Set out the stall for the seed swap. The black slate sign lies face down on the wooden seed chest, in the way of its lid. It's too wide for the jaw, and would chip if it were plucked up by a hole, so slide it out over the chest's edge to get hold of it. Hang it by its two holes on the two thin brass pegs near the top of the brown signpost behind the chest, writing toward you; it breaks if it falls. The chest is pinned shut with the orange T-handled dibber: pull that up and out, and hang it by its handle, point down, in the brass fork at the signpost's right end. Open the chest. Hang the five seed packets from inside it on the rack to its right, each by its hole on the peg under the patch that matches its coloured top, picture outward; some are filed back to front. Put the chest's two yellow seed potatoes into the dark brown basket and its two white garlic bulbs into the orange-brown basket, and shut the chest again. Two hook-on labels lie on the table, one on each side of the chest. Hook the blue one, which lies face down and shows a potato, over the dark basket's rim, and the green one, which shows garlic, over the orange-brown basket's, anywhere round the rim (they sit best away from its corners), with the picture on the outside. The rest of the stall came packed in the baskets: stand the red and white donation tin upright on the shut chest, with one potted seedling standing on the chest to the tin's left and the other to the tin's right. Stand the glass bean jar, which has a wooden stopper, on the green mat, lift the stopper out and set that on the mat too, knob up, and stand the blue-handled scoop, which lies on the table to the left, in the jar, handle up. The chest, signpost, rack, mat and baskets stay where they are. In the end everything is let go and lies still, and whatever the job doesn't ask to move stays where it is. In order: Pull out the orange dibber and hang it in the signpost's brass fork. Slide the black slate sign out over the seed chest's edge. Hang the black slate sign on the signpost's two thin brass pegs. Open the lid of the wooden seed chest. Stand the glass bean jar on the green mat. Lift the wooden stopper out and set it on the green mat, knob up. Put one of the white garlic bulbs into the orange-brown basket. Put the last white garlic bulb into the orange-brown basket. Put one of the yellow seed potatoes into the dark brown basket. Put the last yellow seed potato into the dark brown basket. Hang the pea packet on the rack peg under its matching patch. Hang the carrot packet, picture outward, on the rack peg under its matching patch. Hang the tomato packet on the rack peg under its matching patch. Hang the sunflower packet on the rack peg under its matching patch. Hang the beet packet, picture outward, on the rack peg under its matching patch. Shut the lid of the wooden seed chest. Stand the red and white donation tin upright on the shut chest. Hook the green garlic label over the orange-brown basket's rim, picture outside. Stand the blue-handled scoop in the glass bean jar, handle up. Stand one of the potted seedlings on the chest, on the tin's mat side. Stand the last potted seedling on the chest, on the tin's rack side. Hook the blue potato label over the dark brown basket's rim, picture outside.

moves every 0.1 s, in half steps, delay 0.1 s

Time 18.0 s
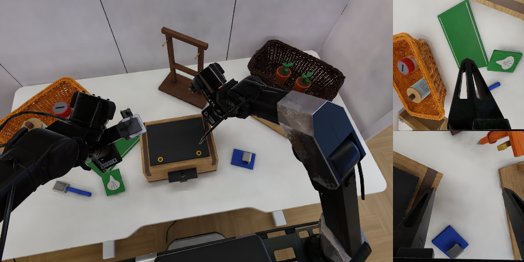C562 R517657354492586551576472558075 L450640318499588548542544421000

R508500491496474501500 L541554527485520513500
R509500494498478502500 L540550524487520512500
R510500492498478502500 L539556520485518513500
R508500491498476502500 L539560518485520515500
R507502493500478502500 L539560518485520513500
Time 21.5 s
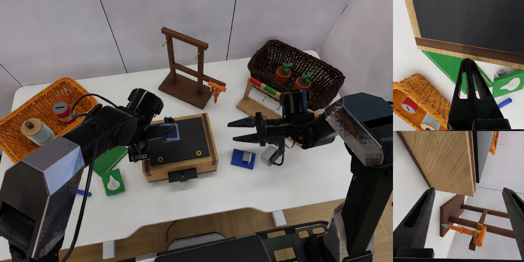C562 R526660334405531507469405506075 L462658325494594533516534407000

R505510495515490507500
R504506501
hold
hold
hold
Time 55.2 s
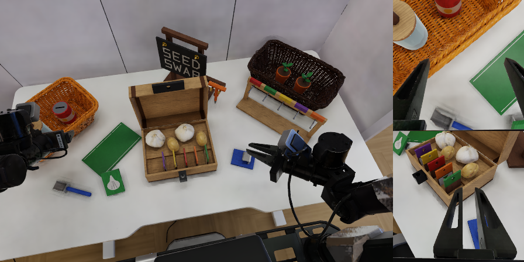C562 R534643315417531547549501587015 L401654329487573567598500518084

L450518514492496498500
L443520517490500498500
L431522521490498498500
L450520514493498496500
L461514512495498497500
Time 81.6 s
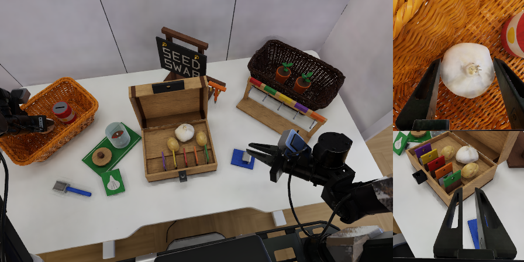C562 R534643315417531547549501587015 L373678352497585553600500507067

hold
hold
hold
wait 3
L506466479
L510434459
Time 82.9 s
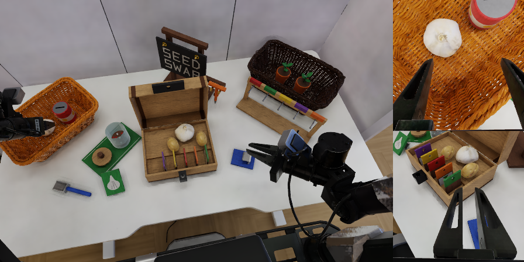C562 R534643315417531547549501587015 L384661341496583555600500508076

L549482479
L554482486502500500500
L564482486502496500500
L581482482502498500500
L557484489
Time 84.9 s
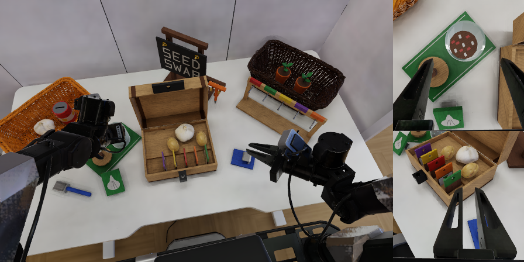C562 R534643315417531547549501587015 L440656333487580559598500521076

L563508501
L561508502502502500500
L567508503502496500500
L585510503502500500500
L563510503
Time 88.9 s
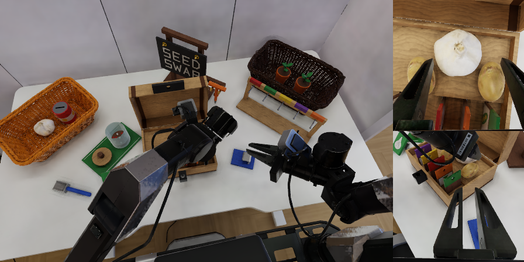C562 R534643315417531547549501587015 L495666339481576562595499530076

L491518514
L491516513
L491516513
L491514513
L491514513
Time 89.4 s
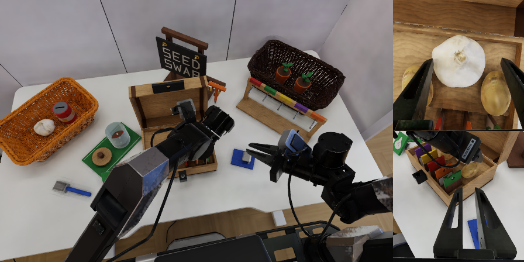C562 R534643315417531547549501587015 L494670341480576562595500531076

L492510509
L493504507
L495500505
L495500505
L495500505
L497500505
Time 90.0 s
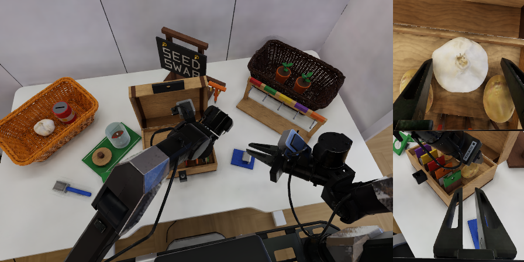C562 R534643315417531547549501587015 L493672342480576562595500531076

L497500504
hold
hold
hold
L500500500500500500460
L500500500500500500460
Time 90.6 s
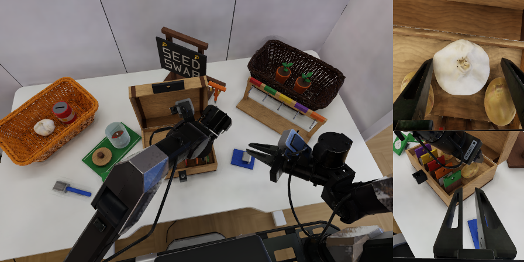C562 R534643315417531547549501587015 L493672342480576562595500531069

L500500500500500500460
L500500500500500500460
L500500500500500500460
L500500500500500500460
L499462496
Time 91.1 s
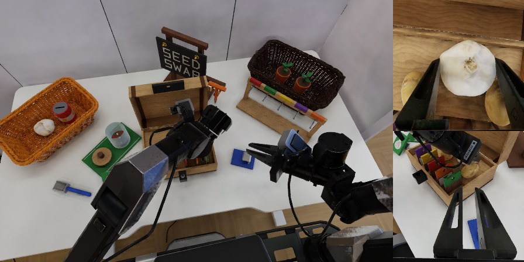C562 R534643315417531547549501587015 L493672342480576562595500531060

L496424491
L477412473
L461416453505498495490
L437448457498494498490
L426478475496492497490
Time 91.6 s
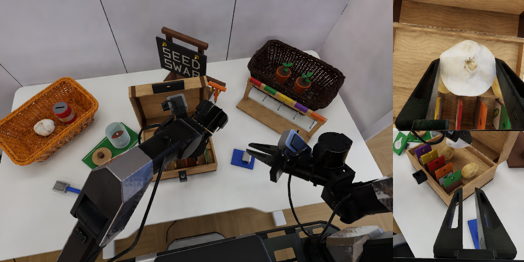C562 R534643315417531547549501587015 L488658336480577561595500531060

L419492488495490497490
L443496488496492499490
L448490494498492498490
L440490496497492495490
L421490496495488495490
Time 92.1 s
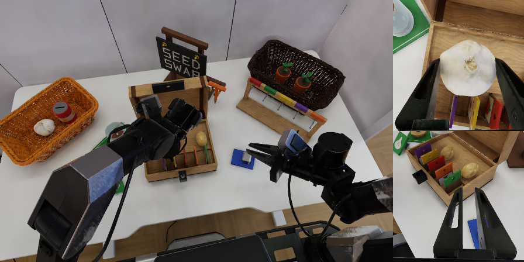C562 R534643315417531547549501587015 L473657333478580556593499537060

L443490501498490498490
L447492499496492497490
L439496498495494495490
L418492500495488495490
L443490501498490498490
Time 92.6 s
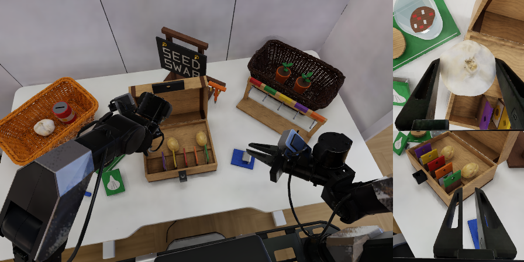C562 R534643315417531547549501587015 L457657333477583550590498544060

L447492499498492498490
L439496498496492497490
L418494500495488497490
L445494501496492497490
L447494501496492497490
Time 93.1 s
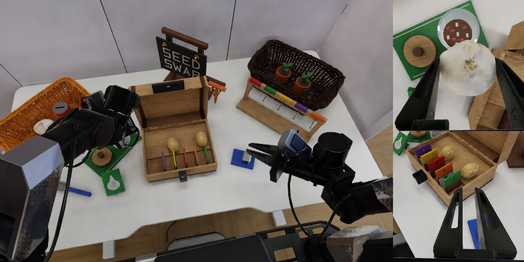C562 R534643315417531547549501587015 L442656333476586546586497550060

L439496500497492495490
L418494500495486497490
L443494499496490497490
L449496500496492497490
L440494504496492497490
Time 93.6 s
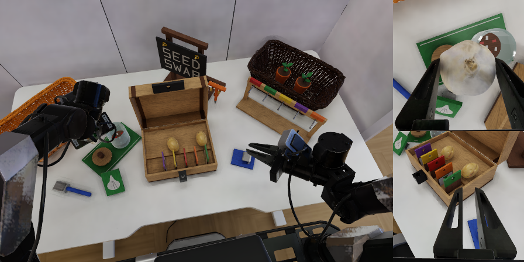C562 R534643315417531547549501587015 L428657332476589539583498556060

L420494504496488497490
L444496503498490498490
L447498501496492497490
L440498502495492495490
L420498504495488497490
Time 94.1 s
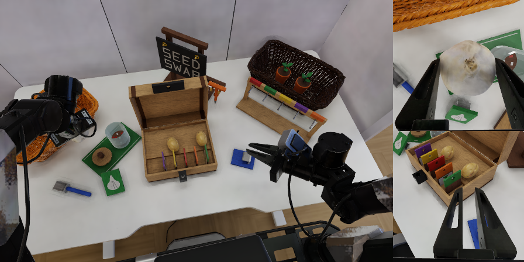C562 R534643315417531547549501587015 L415656333476591535579497561060

L444498503496490499490
L448498504496492497490
L440500504495492495490
L418498504496488497490
L443500501496490499490
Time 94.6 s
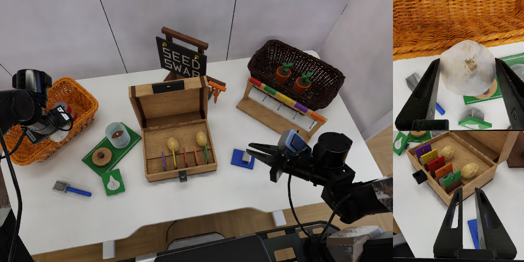C562 R534643315417531547549501587015 L399656334477593529575498567060

L449502502496492497490
L442504505497492495490
L422504504496488497490
L445504501496492499490
L458524504496494497490
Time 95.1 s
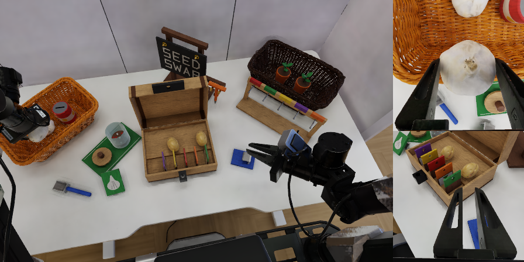C562 R534643315417531547549501587015 L384658334477595523569499572060

L463542503496494497490
L459544502498494500490
L474546499
L492542498
L502536498
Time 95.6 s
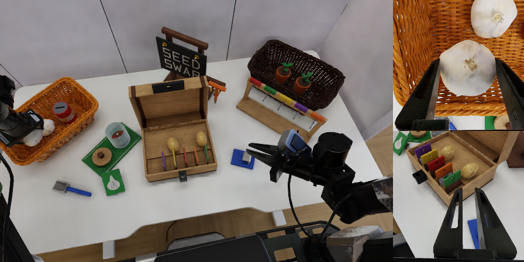C562 R534643315417531547549501587015 L376667335478595520567500575060

L502530498
L502524498
L502518498
L502514500
L502514500
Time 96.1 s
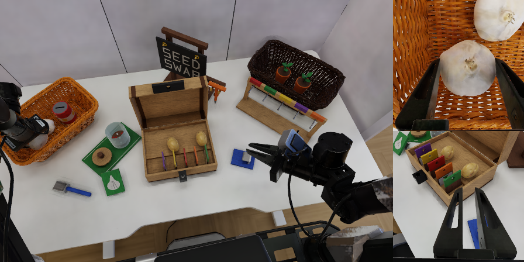C562 R534643315417531547549501587015 L376673334478595520567499575060

L502516500
L502516498
L502510500
hold
hold
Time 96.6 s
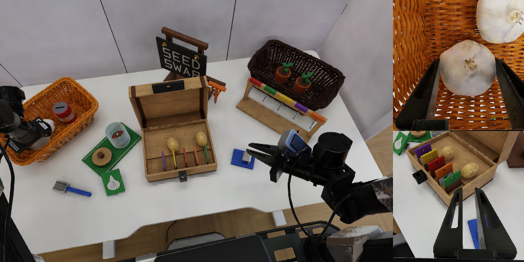C562 R534643315417531547549501587015 L376677334478595520567500575060

hold
hold
hold
R484510507493512494531 L502498500500500500514
R469520514486524489531 L500498500500500500512
R454522513484524489517 L500500500500500500510
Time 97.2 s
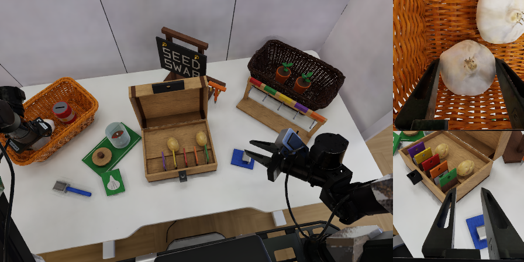C562 R533645317422535552556502583036 L376677334478595520567500575066

R452522513486524489500
R457522512486522489500 L509472494
R459522510486518491500 L517442489502502498500
R465514509489514494500 L518436491
R465518511487518491500 L529442506514514501500
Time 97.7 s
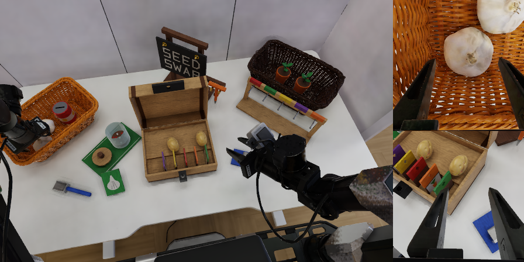C562 R524650321439548563574506567045 L378671332479596520567499574071

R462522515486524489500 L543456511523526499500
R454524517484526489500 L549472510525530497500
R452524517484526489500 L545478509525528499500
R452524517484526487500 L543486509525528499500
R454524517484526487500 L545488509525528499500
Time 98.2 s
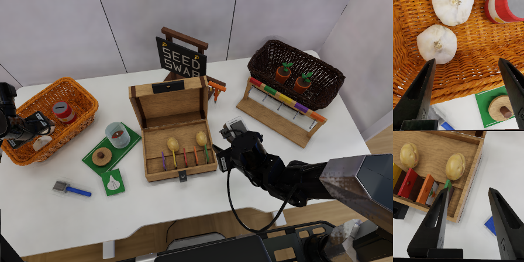C562 R516656325460562568588507546045 L387662336487589543581485557071

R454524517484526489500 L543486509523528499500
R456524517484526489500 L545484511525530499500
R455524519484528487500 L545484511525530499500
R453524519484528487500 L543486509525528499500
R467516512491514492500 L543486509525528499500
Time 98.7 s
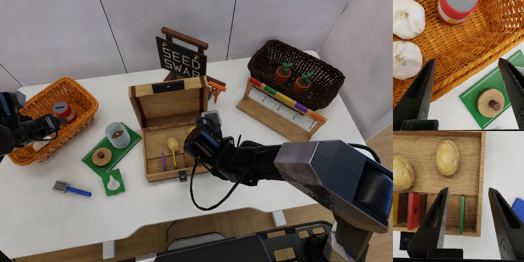C562 R507662329485575565598502521045 L397658340502577563592474529071

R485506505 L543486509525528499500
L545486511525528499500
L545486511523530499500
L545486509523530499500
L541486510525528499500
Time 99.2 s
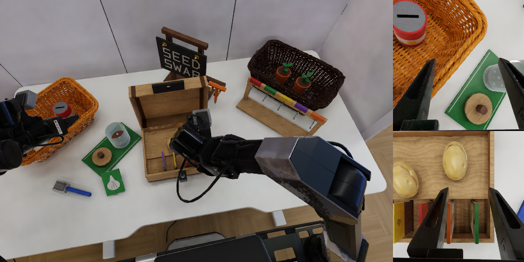C562 R504664330489577563599500517045 L407654343521561576595470498071

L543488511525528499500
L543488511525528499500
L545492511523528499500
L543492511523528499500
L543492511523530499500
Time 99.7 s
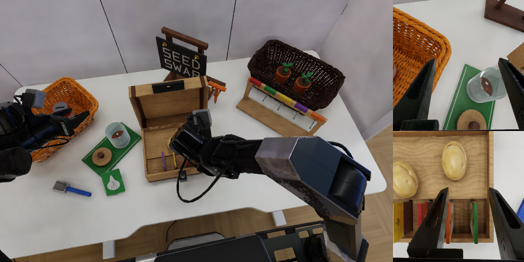C562 R504664330489577563599500517045 L417649346541542581591473468071

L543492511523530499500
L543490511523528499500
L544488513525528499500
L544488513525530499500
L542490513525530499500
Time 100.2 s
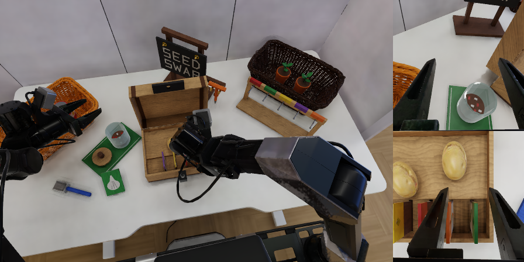C562 R504664330489577563599500517045 L428645348562524574578481440071

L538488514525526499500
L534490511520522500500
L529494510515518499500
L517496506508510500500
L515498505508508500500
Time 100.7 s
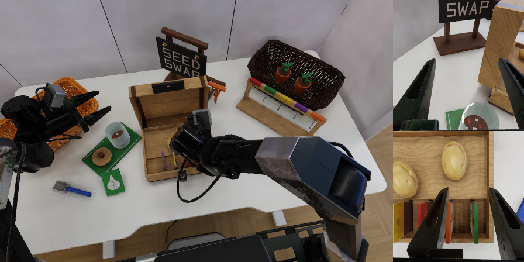C562 R504664330489577563599500517045 L435643351576512564565492424071

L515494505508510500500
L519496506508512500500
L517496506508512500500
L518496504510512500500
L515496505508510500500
